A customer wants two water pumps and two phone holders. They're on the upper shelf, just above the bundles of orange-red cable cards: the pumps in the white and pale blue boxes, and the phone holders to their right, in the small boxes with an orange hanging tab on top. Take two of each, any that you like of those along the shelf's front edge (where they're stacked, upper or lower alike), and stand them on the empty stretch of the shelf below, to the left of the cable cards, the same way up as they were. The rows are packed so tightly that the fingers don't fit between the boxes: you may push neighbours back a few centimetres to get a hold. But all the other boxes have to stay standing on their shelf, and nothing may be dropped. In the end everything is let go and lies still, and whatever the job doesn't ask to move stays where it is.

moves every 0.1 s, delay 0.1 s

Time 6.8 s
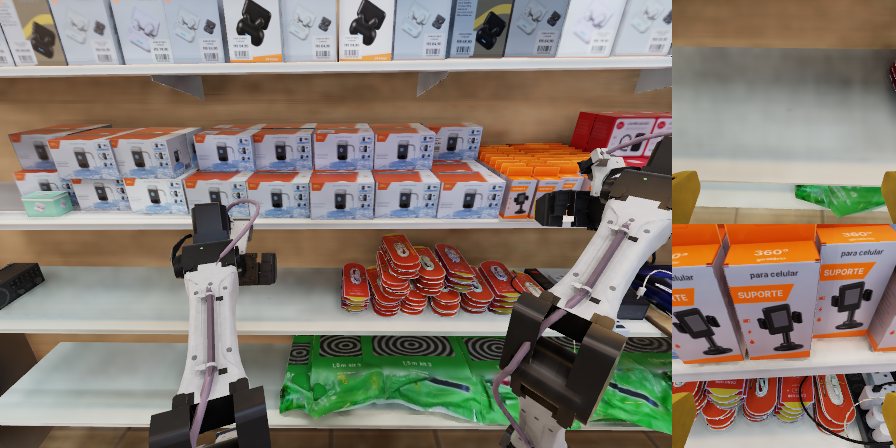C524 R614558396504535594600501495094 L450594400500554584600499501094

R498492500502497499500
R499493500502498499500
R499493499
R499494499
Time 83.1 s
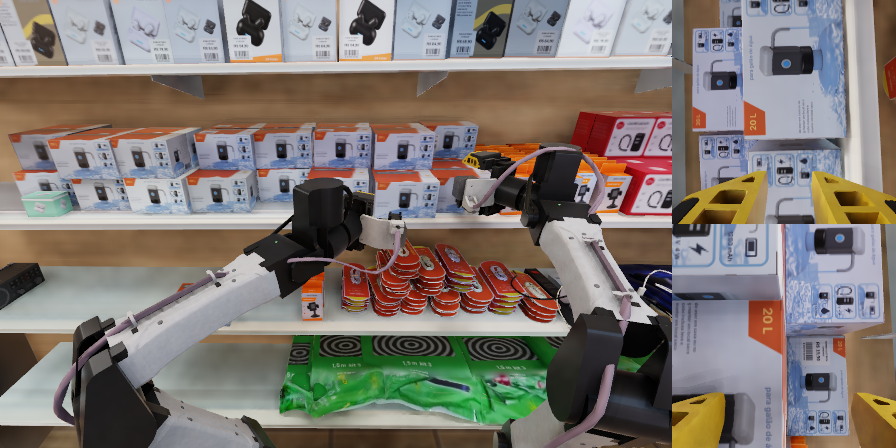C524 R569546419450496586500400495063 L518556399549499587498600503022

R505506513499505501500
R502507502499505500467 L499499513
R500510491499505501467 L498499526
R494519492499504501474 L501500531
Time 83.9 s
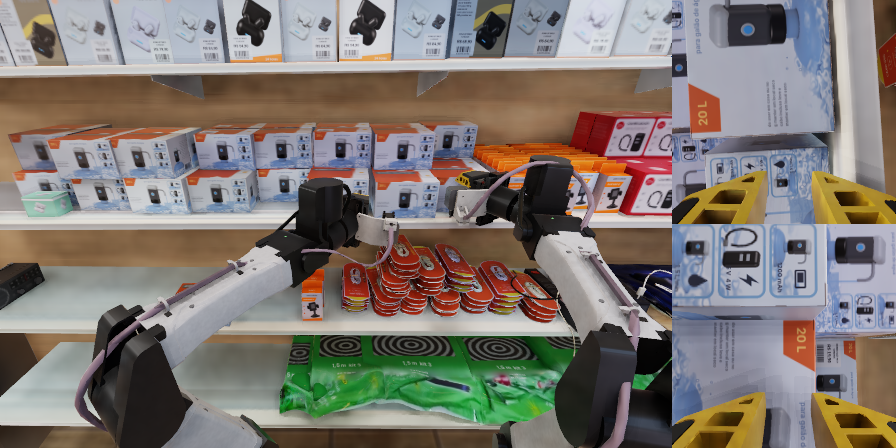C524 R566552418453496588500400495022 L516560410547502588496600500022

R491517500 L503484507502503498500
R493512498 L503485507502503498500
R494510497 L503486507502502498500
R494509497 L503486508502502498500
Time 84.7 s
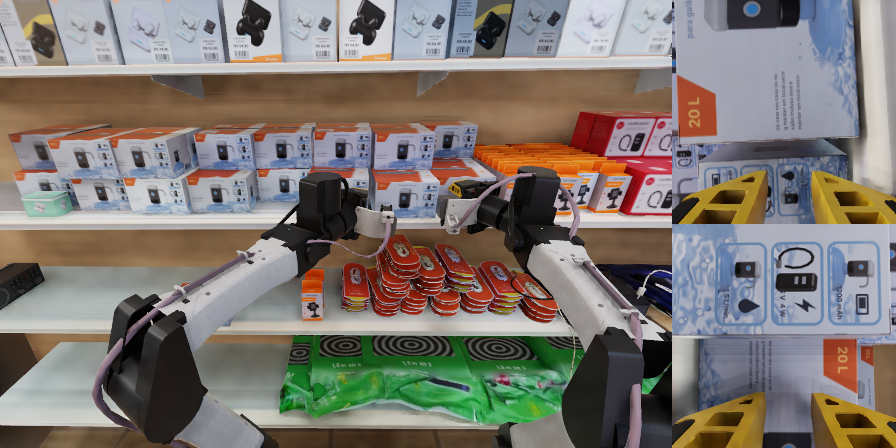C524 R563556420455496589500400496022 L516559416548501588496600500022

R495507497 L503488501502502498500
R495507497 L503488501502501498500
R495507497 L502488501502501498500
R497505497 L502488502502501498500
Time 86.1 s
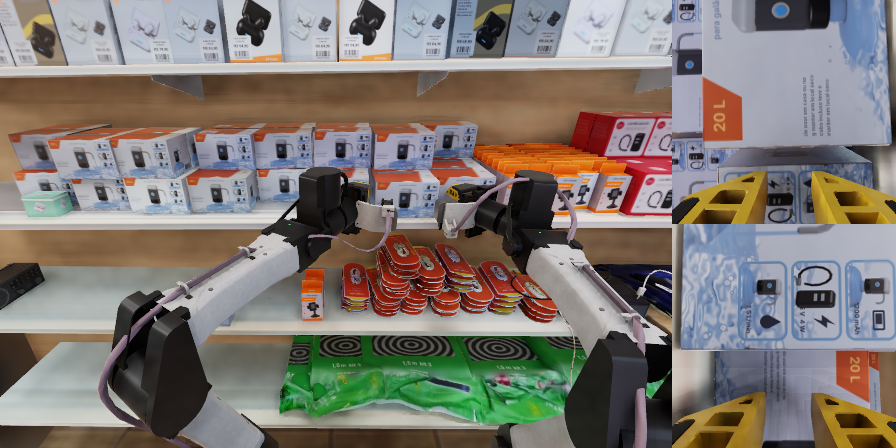C524 R562558419453497588500400496022 L517556417549499587498600502022

R482498500499499500500 L513502505500502500500
R486497500500499500500 L517504505499503500500
R493497500 L514504504499503501500
R491497498500497500500 L515506500499504501500
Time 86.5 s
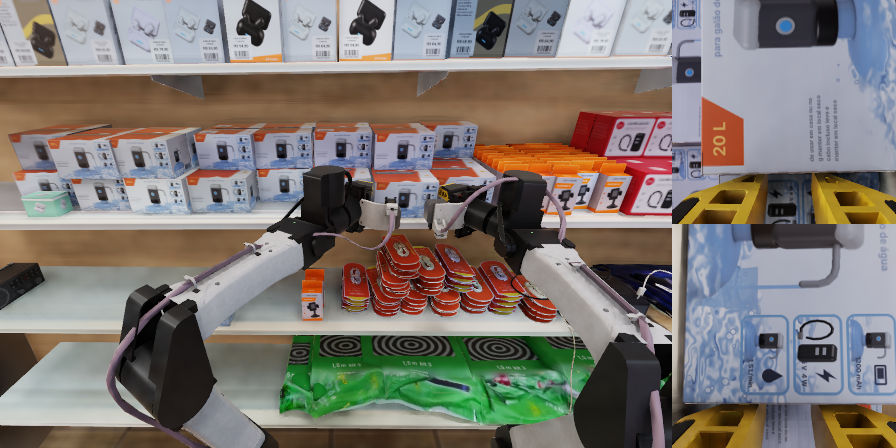C524 R556558419452497588500400497022 L520556418550498586499600503022

R489496495500494500500 L516508497499506501500
R486497494500493500500 L518509496498507502500
R484496492500491500500 L521509495498508502500
R482497491500490500500 L523510494498509502500
R480496490500489500500 L525510493498511502500
R478496489500488500500 L528511491498512502500
R477496488500487500500 L529512491498513502500
R477497488500487500500 L529512491498513502500
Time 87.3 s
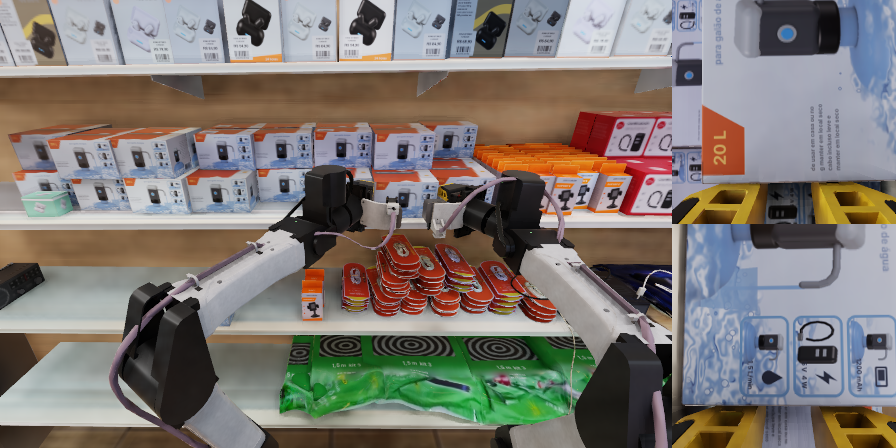C524 R556558419453497588500400497022 L520556418551498586499600503021

R477496488500487500500 L529512491498513502500
R477496488500487500500 L528512491498512502500
R477497488500487500500 L529512490498512502500
R477496488500487500500 L528512490498513502500
R477497488500487500500 L528512491498512502500
R477497488500487500500 L529512491498513502500
R477497488500487500500 L528512490498513502500
R478497479500487500500 L528513482498512502500
R478498472500487500500 L528514474498512503500
R478498472500487500500 L528514474498512503500
R476498471501486500500 L526515471498513503500
R476498473501485500500 L526516471498513503500
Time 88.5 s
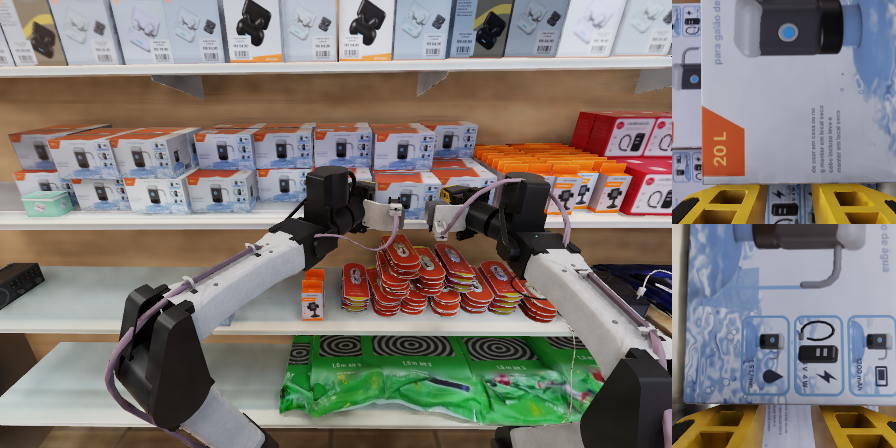C524 R557558416455497589500400497022 L521555416550498587499600503021

R476499473500485500500 L526516470498513503500
R476498474500485500500 L525516471498513503500
R476498478500485500500 L525516476498513503500
R476498479501485500500 L525516477497513503500
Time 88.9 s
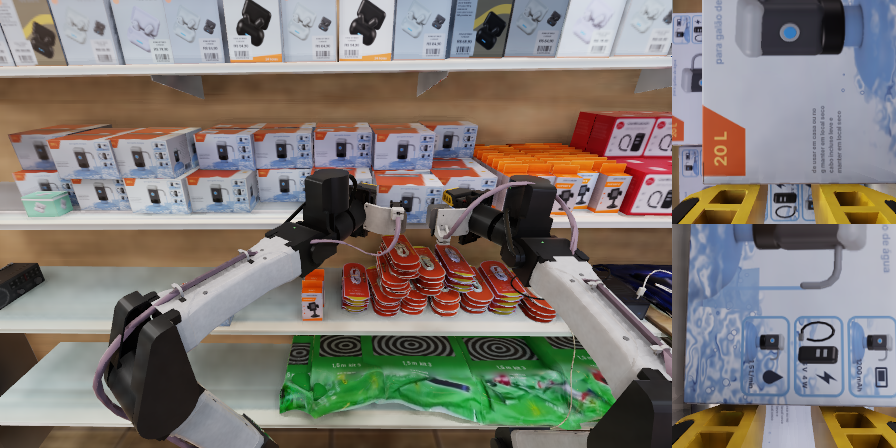C524 R557558412455497589500400497022 L521555412550498587499600503021

R476498479501485500500 L525516477497513504500
R476499477500485500500 L525516475498513504500
R476499477500485500500 L525516475498513503500
R476498480500485500500 L525516479498513503500
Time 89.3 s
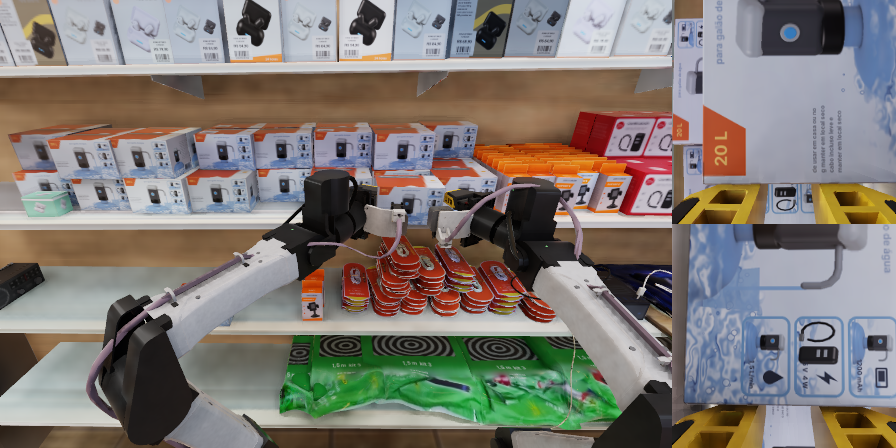C524 R557559409455497589500400497022 L521555409550498587499600503021

R476498484500485500500 L525516482498513503500
R476498486500485500500 L525517484498514504500
R476498486500485500500 L525517484498514504500
R476498486500485500500 L525516484498514504500
R476498486500485500500 L525516484498514504500
R476498486500485500500 L525516484498514504500
R476498486500485500500 L525516484498514504500
R490498490500489500500 L511514487498510503500
R503498494500492500500 L496511491499506502500
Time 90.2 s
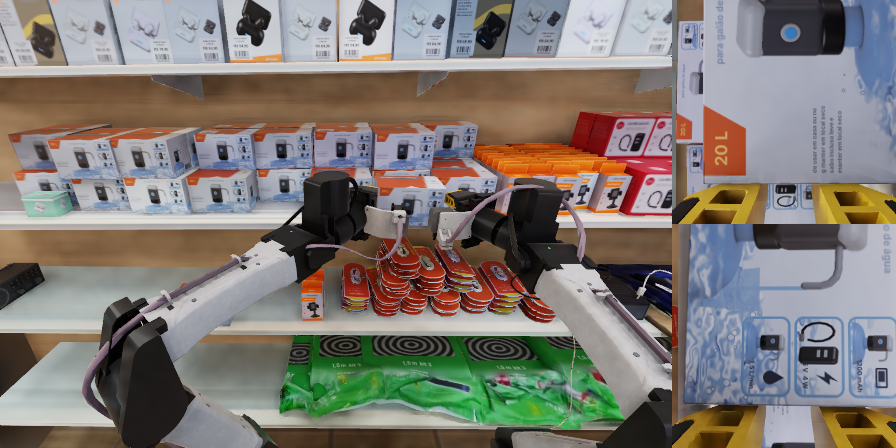C524 R557559408455497589500400497022 L521556408550498587499600503021

R514498498500496500500 L484509494499503502500
R517499486501498500528 L474507487499499502500
R517500474502500500528 L467509479499495502500
R509500475502499500515 L477510481499496501500
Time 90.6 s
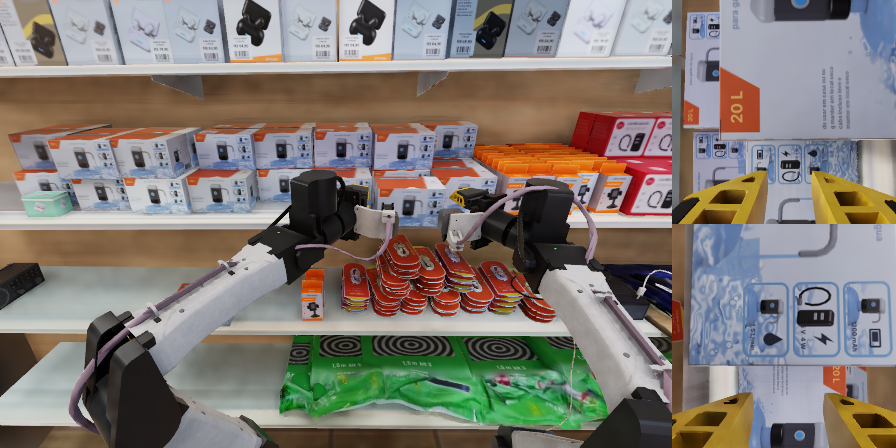C524 R560559407453497588500400496034 L516555407551498586500600503021

R496502470502496500540 L476509480499495501500
R489506468502495500540 L473513481497495503500
R490509472501496500525 L473515483497494503500
R486506482502496499506 L467506488499494502500
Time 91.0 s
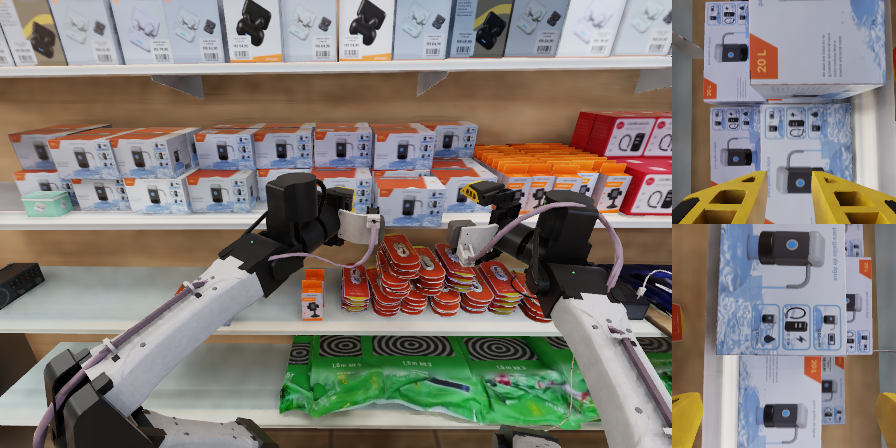C524 R560558394452491587498401489089 L507553398549496587500600504021

R483507492502496499500 L462507495498495502500
R481509497503497498500 L460507499497496503500
R484507499505500498500 L464500495
R486505499506501497500 L468494491499504501500
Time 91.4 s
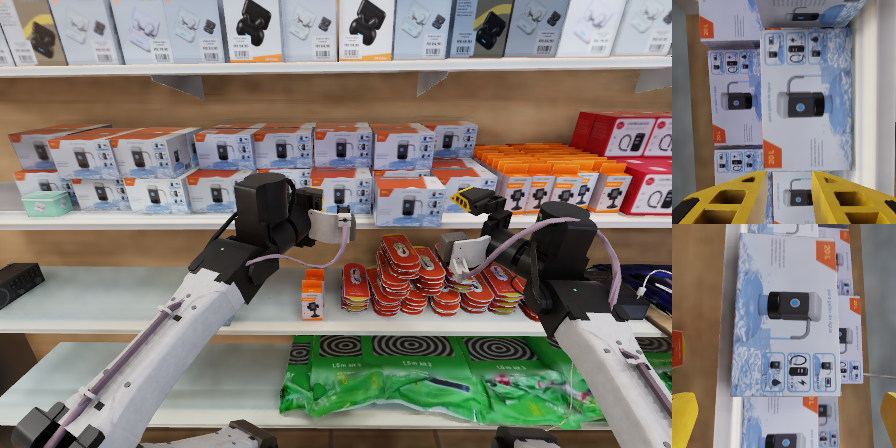C524 R553560390444489582498401485092 L491553398538499592499600502021

R487505500506502497500 L470489488501506500500
R488505501506502497500 L474489486501507499500
R487505501506503497500 L476491486500508500500
R489505501506503497500 L481492486500509500500
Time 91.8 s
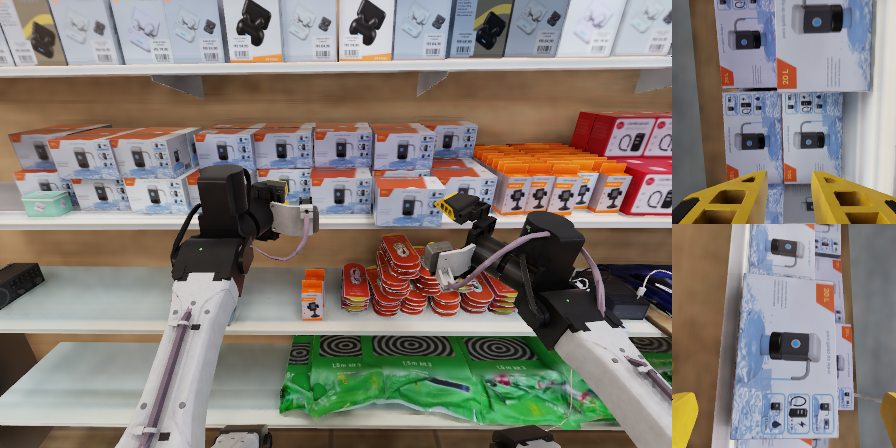C524 R545561388440485579496402478092 L474549397532497595499600504021

R494504502504504497500 L492498491499510500500
R496502505503504497500 L496502494497511499500
R494501505503503498500 L494501496498509499500
R493502506503502498500 L491499496499506499500
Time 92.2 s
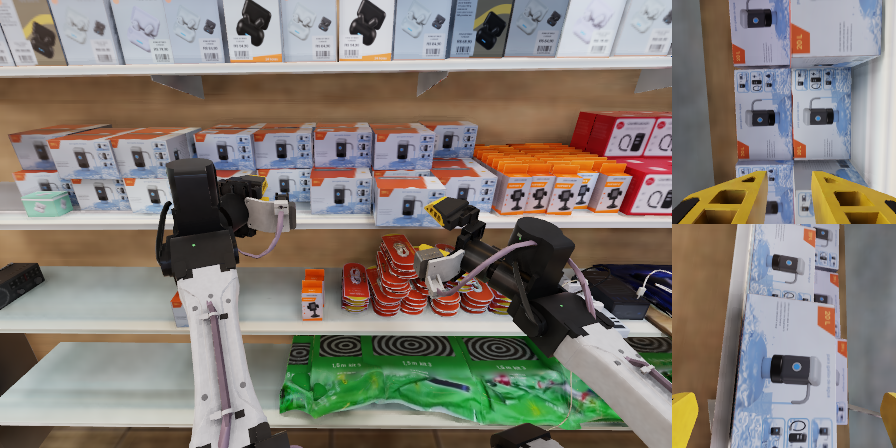C524 R541562387439482577494404473092 L466546395534496594499600504021

R493505508501503498500 L494500497499506499500
R496506509500503498500 L497500497499505499500
R497504511499503498500 L501501498498504499500
R498502513498503498500 L503502499499503500500
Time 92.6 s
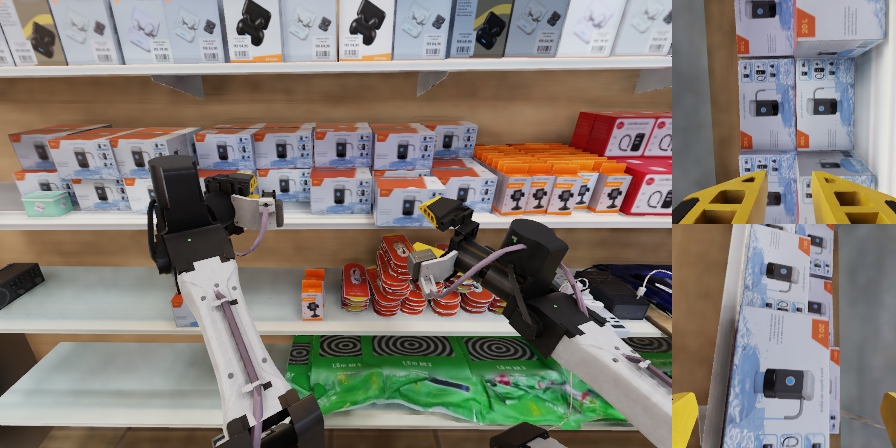C524 R539562387439480577493405470092 L463545394536496593499600504021

R496500513498502499500 L502503499
R496496512 L500505500
R497491509 L500504501
R499489507 L500504501
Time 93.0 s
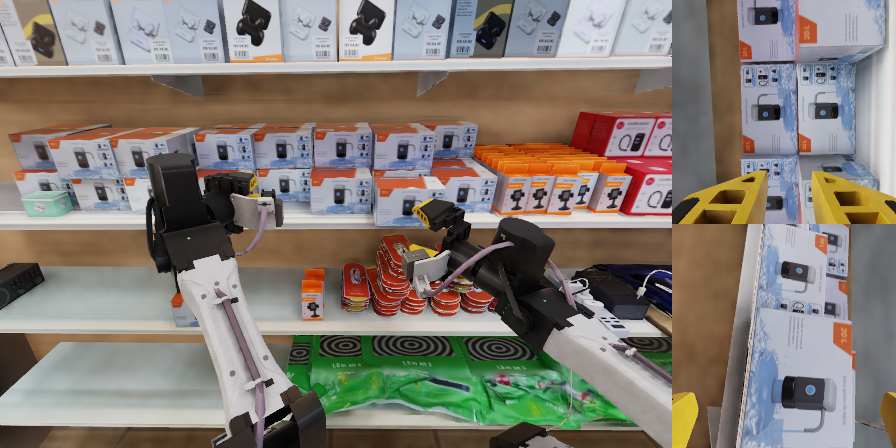C524 R537564391439484578491404473092 L463544394538496592499600505021

R500488504 L500504501
R501486502 L499504501
R502485501 L499504501
R502485501 L499504501
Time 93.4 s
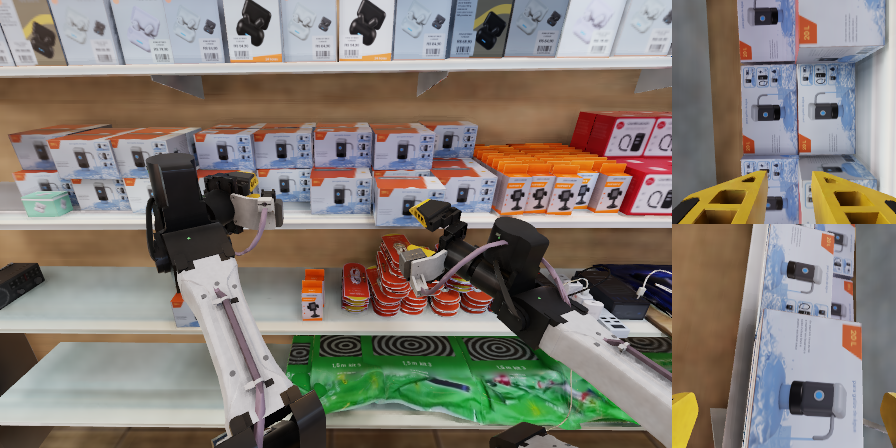C524 R537565392439485578491404474092 L463544394538496592499600505021

R502486501 L500504501
R502490500 L499504501
R501495500 L499504501
R501498501 L499504501
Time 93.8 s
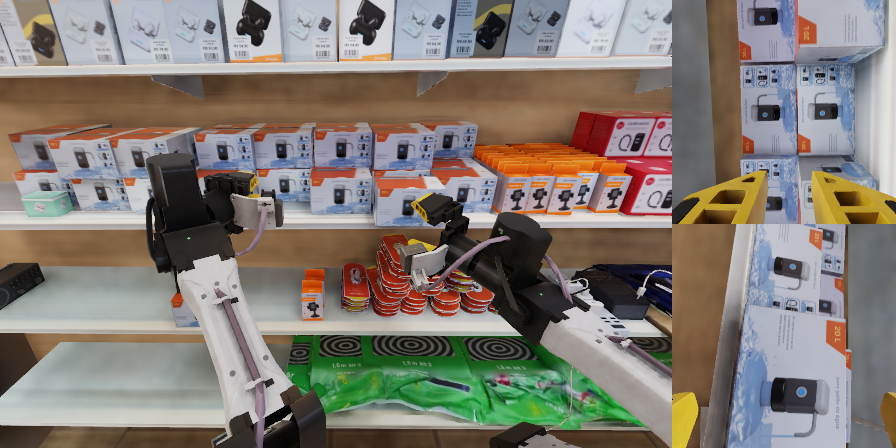C524 R537562392440482578492404472092 L463545394538496592499600504021

L500502500
hold
hold
hold
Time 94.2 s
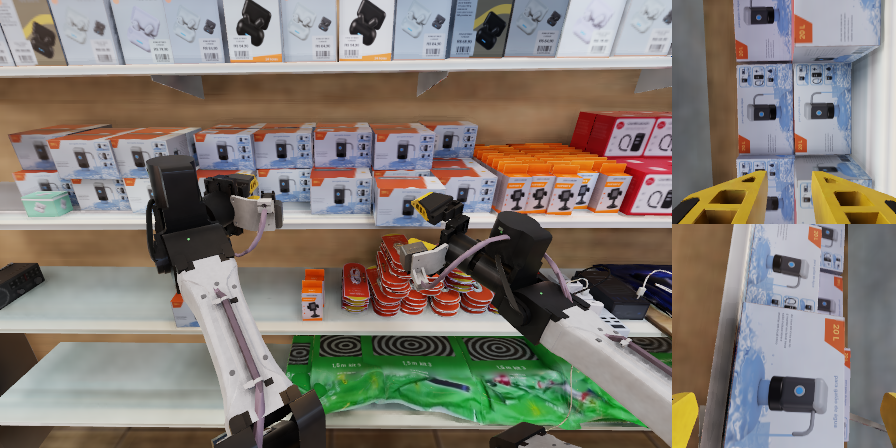C524 R537562393440482578491404472092 L463546394538497592499600504021

R499500511
R498500521
R497502519
R498501518
R500494514
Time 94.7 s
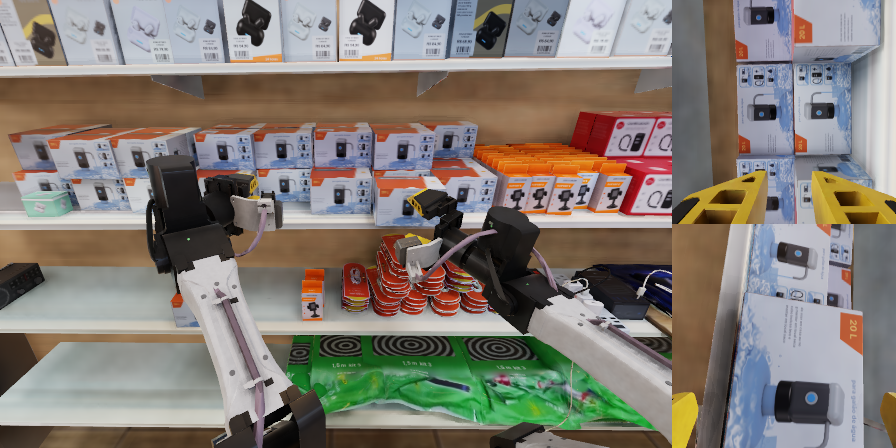C524 R537562399442483579491404472092 L463545394538497592499600504021

R500492510
R500491505496498501500
R500488503492497503500
R503487503487498506500
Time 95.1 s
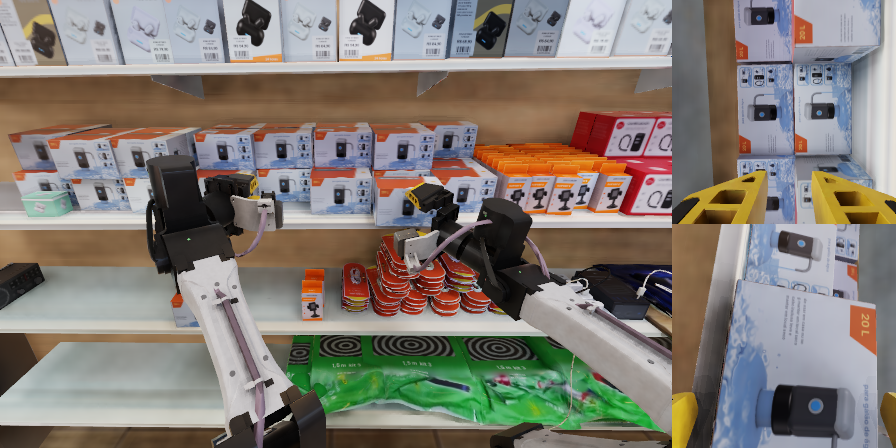C524 R537560403441485580490404474092 L463545394538497592499600504021

R504491504483498508500
R503495504485498508500
R502499502489498507500
R501504501491498506500
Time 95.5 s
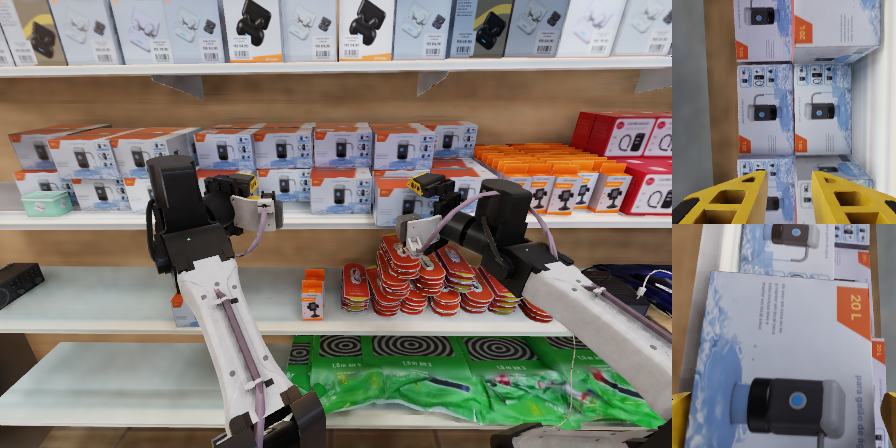C524 R537557405442494581495401489092 L463545394538497592499600504021

R501506500493498505500
R501504499495498504500
R501503499496498503500
R500503499497498502500
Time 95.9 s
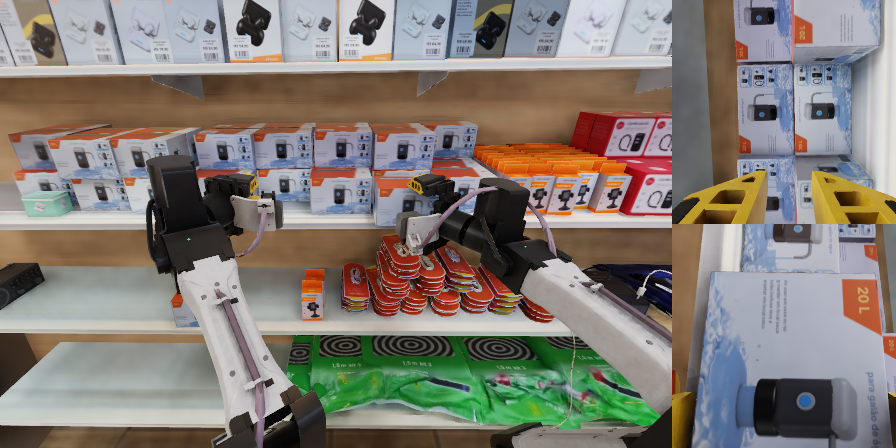C524 R537558406441496581498400494093 L463545394538497592499600504021

R500503499497499502500
R500503499497499501500
R501503499
hold
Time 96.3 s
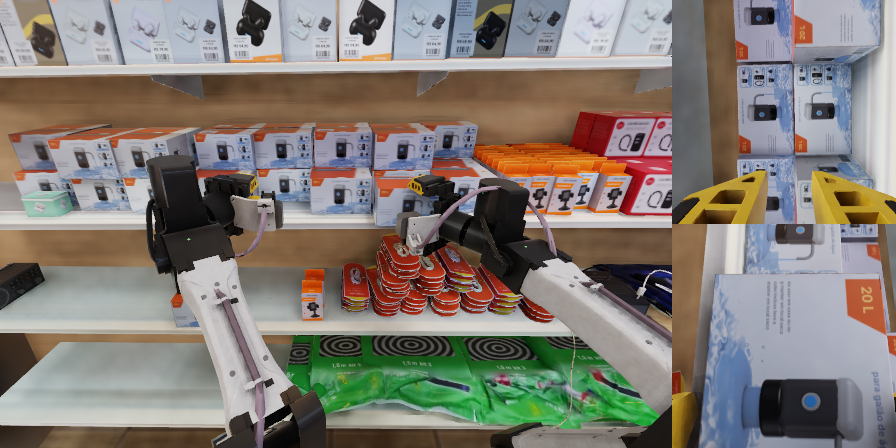C524 R537559406441497581499400496093 L463545394538497592499600504021

hold
hold
hold
R500500500500500500476
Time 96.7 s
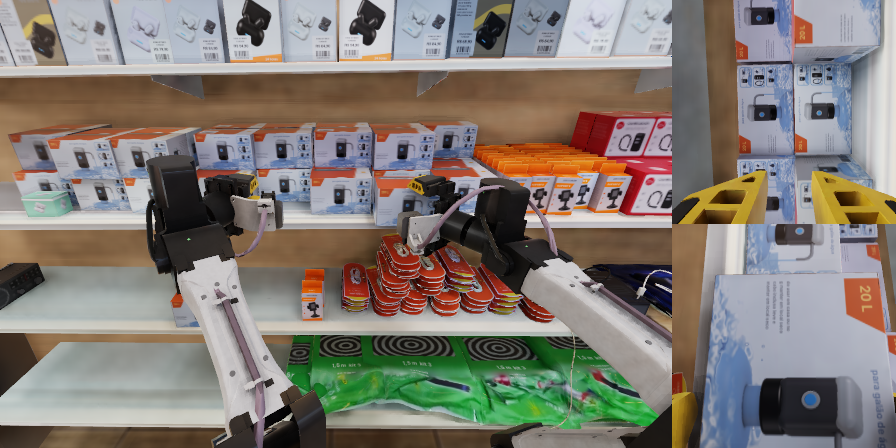C524 R537559405440498580500400497093 L463545394538497592499600504021

R500500500500500500476
R500504501500500500485
R500503501500500500485
R500503501500500500485
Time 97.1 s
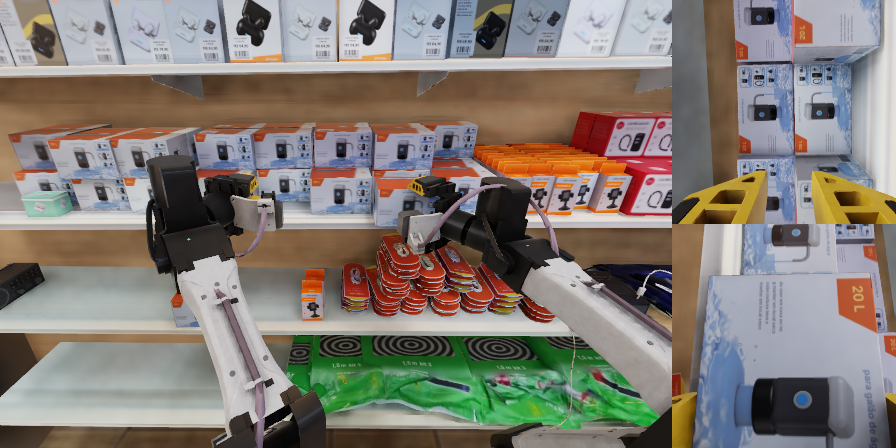C524 R537558405440497580500400496084 L463545394538497592499600504021

R500496488
R500490474501500500490
R501487472
R499491466
R498495462
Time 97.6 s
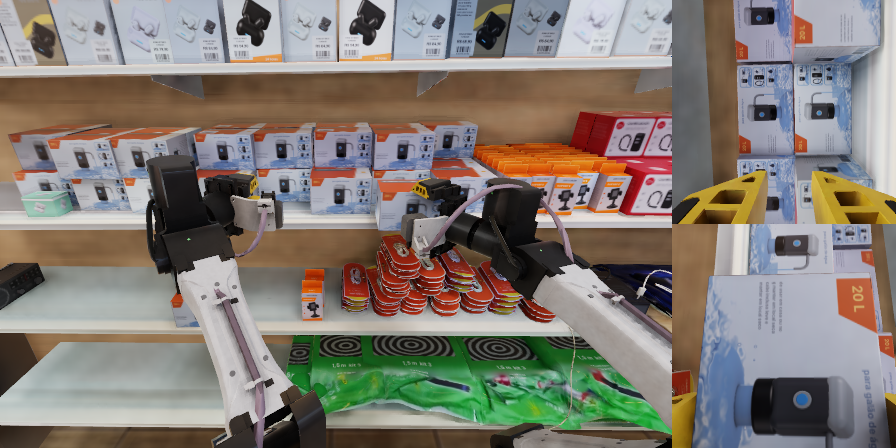C524 R538558399441499580499400499084 L463545394538497592499600504021

R498499458502501501490
R498513471
R498526488501503500490
R499534499501504500490
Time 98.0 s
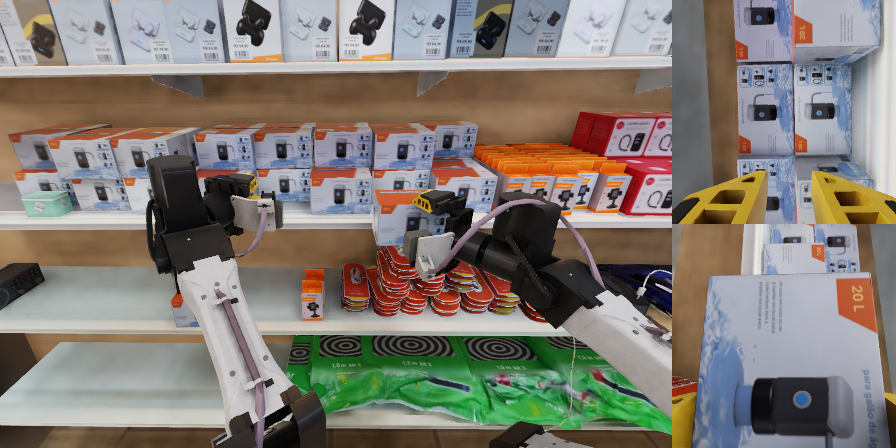C524 R536562387438499578499400498084 L463545394538497592499600504021

R496536500501504501490
R495532497502502502490
R495529496502502502490
R491526497503502502490
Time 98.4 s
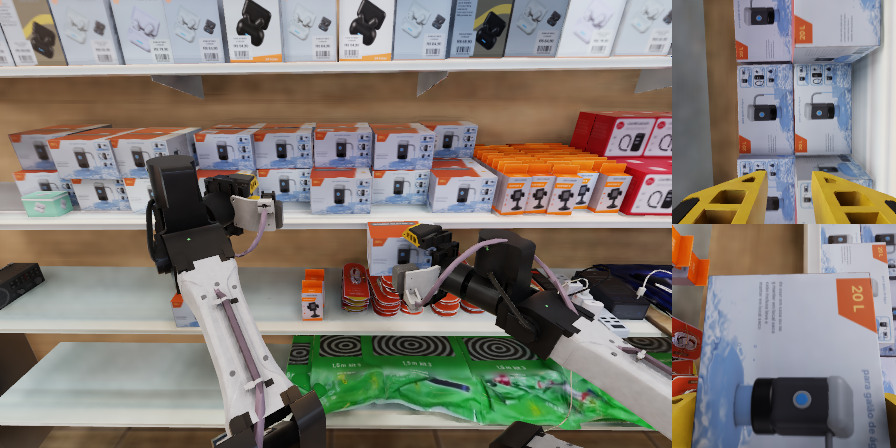C524 R533579388439504579497400503083 L463545394538497592499600504021

R485524498503502502490
R482525498502502502490
R478521500502503502490
R473520502501504502490
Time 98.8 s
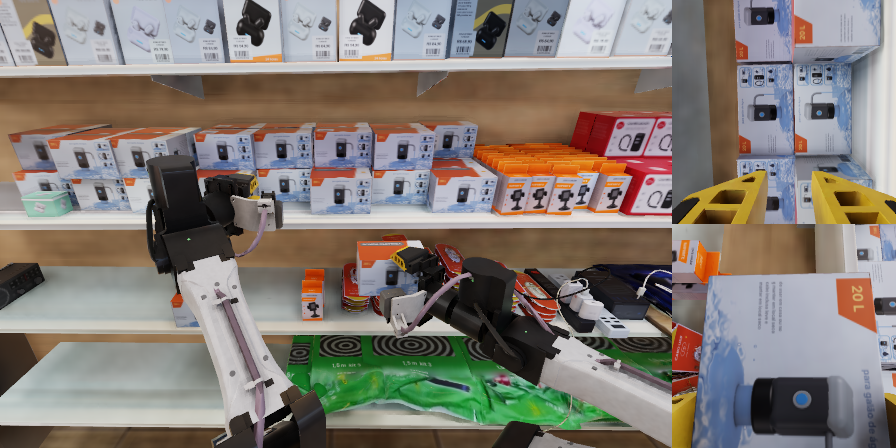C524 R527590387438502578498400501083 L463545394538497592499600504021

R470518503501504501490
R469514503501505501490
R467511503501505501490
R466505502502504502490
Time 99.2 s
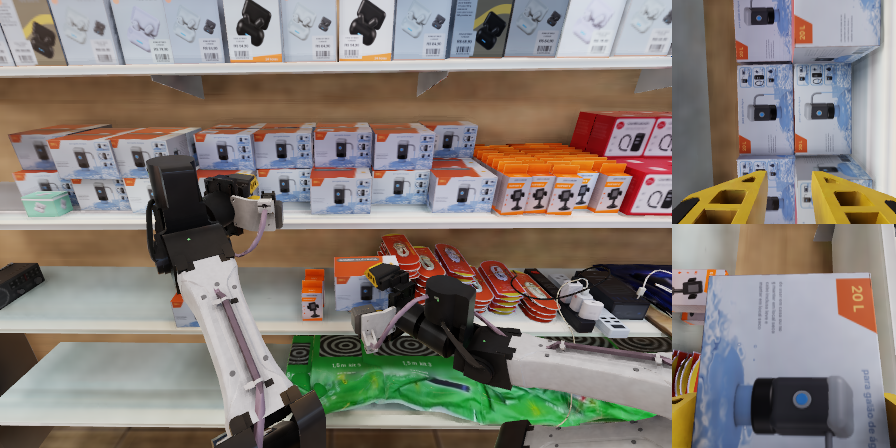C524 R514599388438504578497400503083 L463545394538497592499600504021

R465504502502504502490
R464501502502504502490
R462495502503504503490
R460487502504503506490
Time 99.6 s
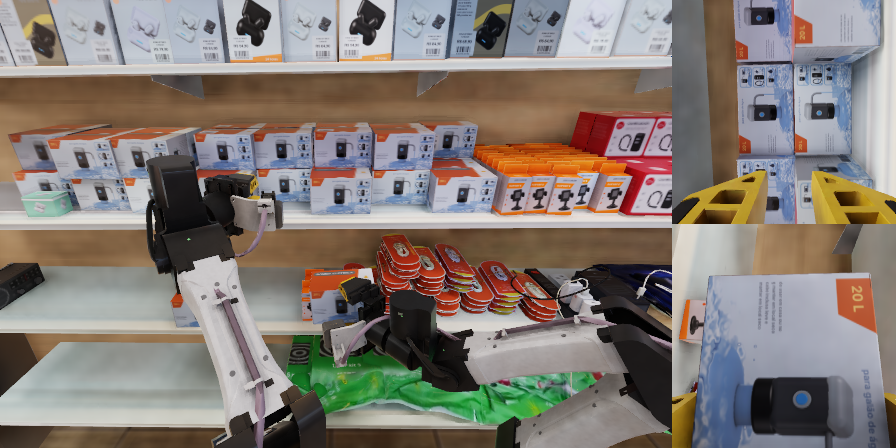C524 R502608389439508579493400504083 L463545394538497592499600504021

R458482502505503507490
R458483502504503507490
R457487501503503506490
R457487501503502506490
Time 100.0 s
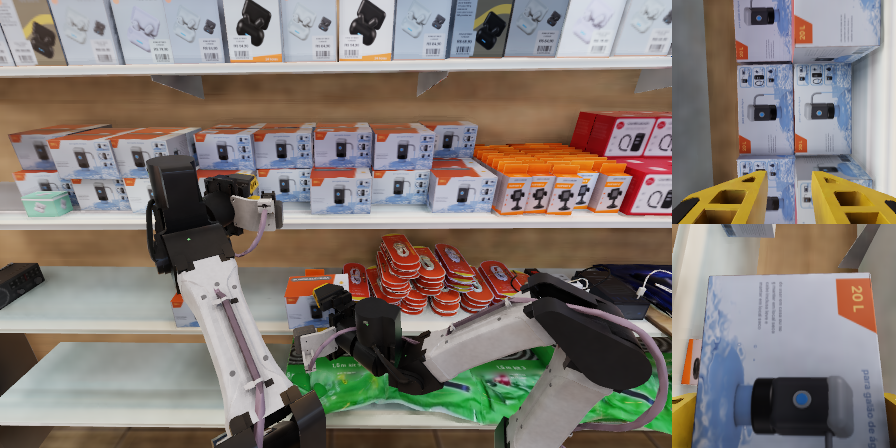C524 R488612390439507579493400503083 L463545394538497592499600504021

R456487501503502506490
R455487500503502507490
R454487499503502507490
R454488499503501507490
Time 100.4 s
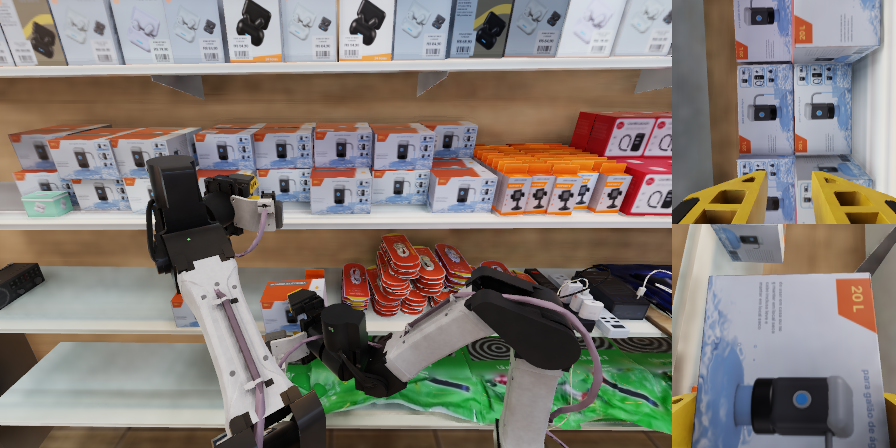C524 R474616391440507580492400503083 L463545394538497592499600504021

R455489501503501507490
R456490503503502507490
R456491504503502506490
R468493514503501506490
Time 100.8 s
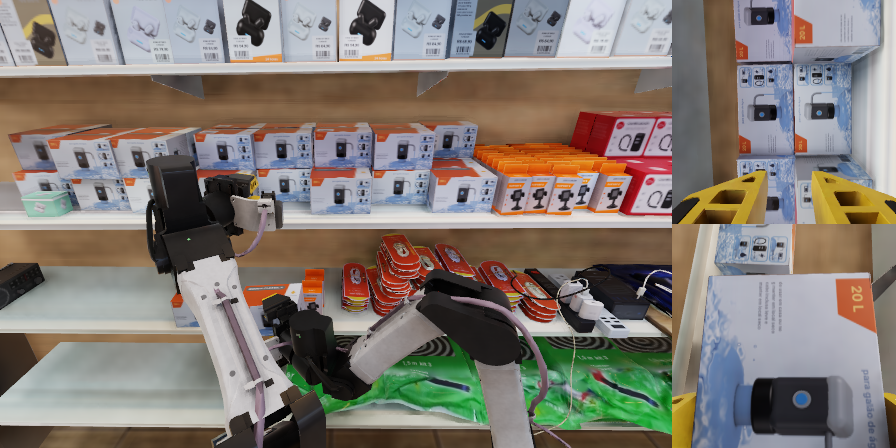C524 R461621394440507580492400503083 L463545394538497592499600504021

R479494524503501506490
R486495529503500506490
R491489525503500506490
R493492519503499506490
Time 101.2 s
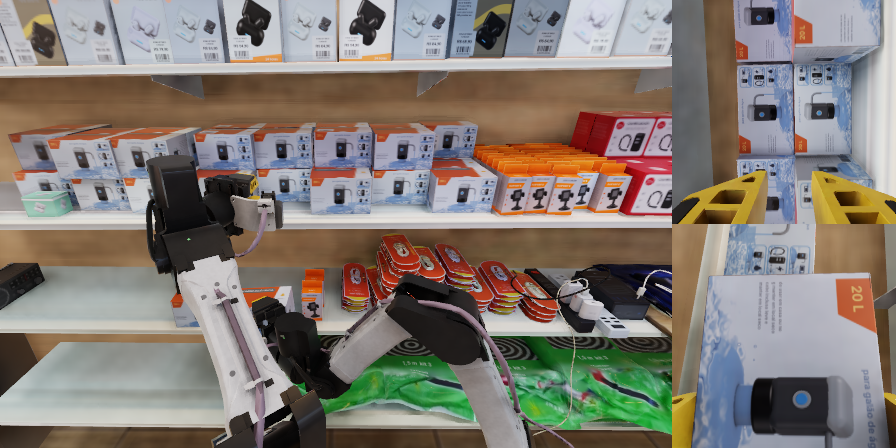C524 R455627401441507581492400503083 L463545394538497592499600504021

R491493512503498507490
R489496510503498506490
R491498510503498505490
R492494509503499505490
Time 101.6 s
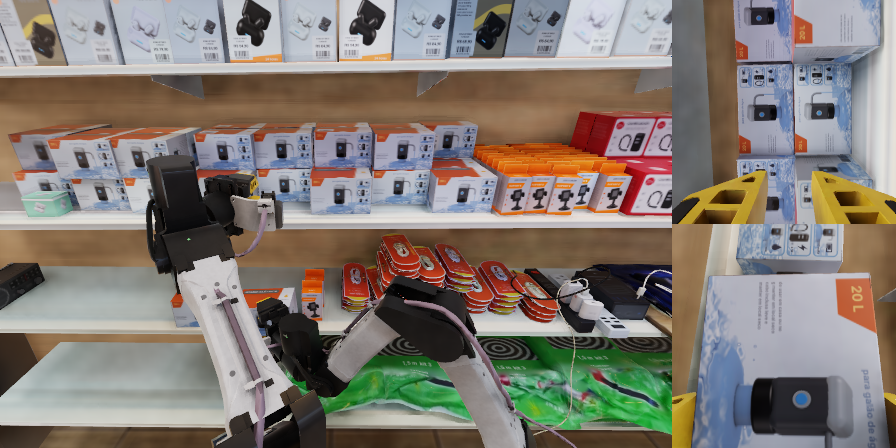C524 R455631405441506581494400503083 L463545394538497592499600504021

R493495508503499504490
R494495506502499503490
R494497504502500502490
R494499503
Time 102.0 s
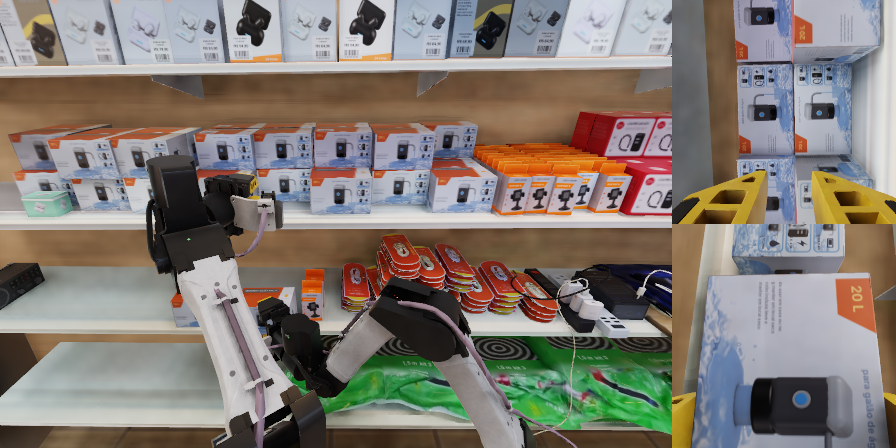C524 R455632407441504580496400502083 L463545394538497592499600504021

R495503503
R495505502
R495505502
R496505502
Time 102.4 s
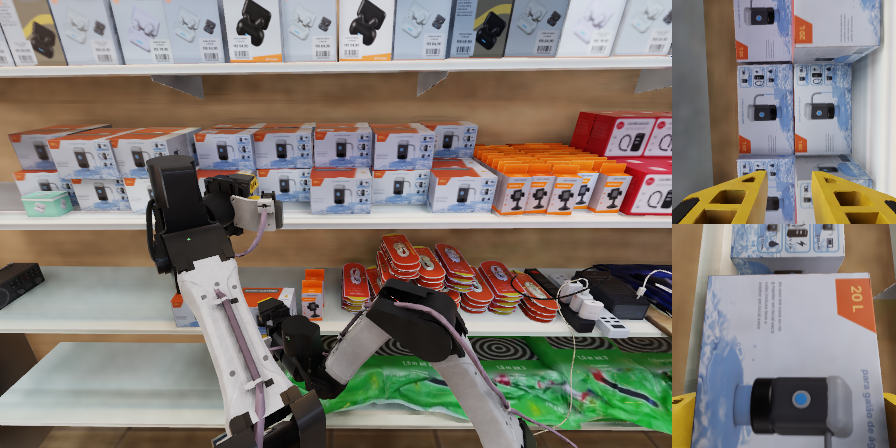C524 R455632407441502580499400501083 L463545394538497592499600504021

R496504502
R496504502
R496504502
R496504501
